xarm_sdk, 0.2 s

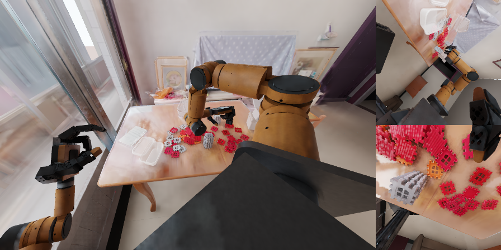R 470 -667 81, -28 3 -96, 66 73 -17, 69, tips -94 -71 151, -118 -143 154, -93 -160 151, -38 -91 41, -19 -109 34. L 523 40 329, -39 -92 2, 92 -39 10, 69, tips -93 70 152, -117 143 154, -92 160 151, -37 91 42, -18 109 35. Base. Head -38 42. Camera 79 -39 686, 59 -46 -66, -61 -79 0
right.set_servo_cartesian([469.7, -666.8, 80.6, -169.7, -12.9, 135.4])
right.set_gripper_position(394)
right.move_thumb(-94.4, -71.1, 151.4)
right.move_index(-117.8, -142.6, 154.4)
right.move_middle(-92.9, -160.4, 151.3)
right.move_ring(-37.8, -90.5, 41.3)
right.move_little(-19.0, -108.9, 34.3)
left.set_servo_cartesian([523.0, 40.0, 328.8, 77.1, 84.4, -35.7])
left.set_gripper_position(389)
left.move_thumb(-93.5, 70.3, 152.1)
left.move_index(-117.3, 142.9, 154.0)
left.move_middle(-91.9, 160.1, 151.1)
left.move_ring(-37.4, 90.8, 41.6)
left.move_little(-18.4, 109.1, 35.0)
base.move(0.0, 0.0, 0.0)
head.move(-38.0, 42.0)

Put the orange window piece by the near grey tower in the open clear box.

right.set_servo_cartesian([469.0, -625.0, 59.4, -167.1, -16.7, 133.6])
right.set_gripper_position(387)
right.move_thumb(-93.7, -71.4, 151.1)
right.move_index(-118.3, -143.2, 154.4)
right.move_middle(-93.1, -160.6, 151.3)
right.move_ring(-37.7, -90.7, 42.1)
right.move_little(-19.0, -108.9, 34.4)
left.set_servo_cartesian([522.9, 40.1, 328.6, 77.1, 84.4, -35.7])
left.set_gripper_position(383)
left.move_thumb(-93.3, 70.4, 152.0)
left.move_index(-117.6, 143.2, 154.0)
left.move_middle(-92.0, 160.2, 151.0)
left.move_ring(-37.3, 90.9, 41.8)
left.move_little(-18.4, 109.2, 35.2)
head.move(-37.9, 42.0)
